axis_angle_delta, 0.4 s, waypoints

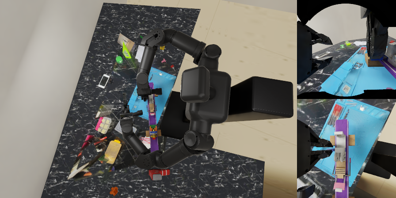R 322 -12 70, 0 -1 -100, -28 96 -1, 12. L 490 2 90, 35 -87 -34, -1 36 -93, 54. Camera 245 211 1259, 4 -19 -98, -98 -21 0

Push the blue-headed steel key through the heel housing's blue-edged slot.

right position: -1.2 -0.4 0.0; rotation: 0.25 0.97 -0.04 0.2; gripper: 0.5
left rotation: -0.37 0.51 0.78 0.1; gripper: 5.4
